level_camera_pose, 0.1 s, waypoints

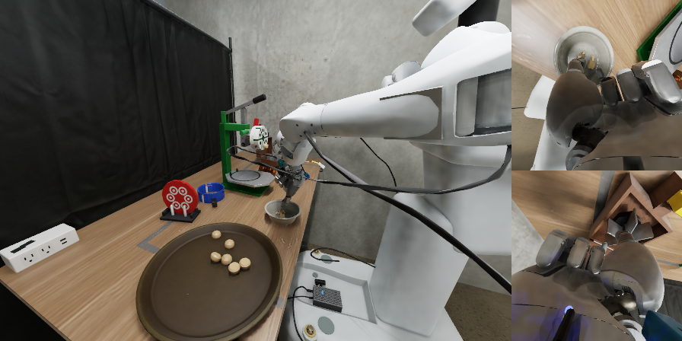R 159 326 1312, -31 93 -17, 66 9 -74, 26, tips -19 -139 243, -17 -175 244, -3 -140 142, 17 -141 135, 35 -148 125. L 100 342 593, -52 86 0, 24 14 96, 30, tips -60 145 223, -59 184 224, -30 149 127, -9 151 124, 10 157 116. Camera 407, 0 34 94, 100 1 0
R540581578469593483566509426026t500500500i500500500m500500500r500500500l500500500 L525585398448586500524514596030t500500500i500500500m500500500r500500500l500500500

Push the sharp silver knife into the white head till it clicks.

R540585578469594483566508426024t500499500i500501500 L525582398448585501525514596033t500501500
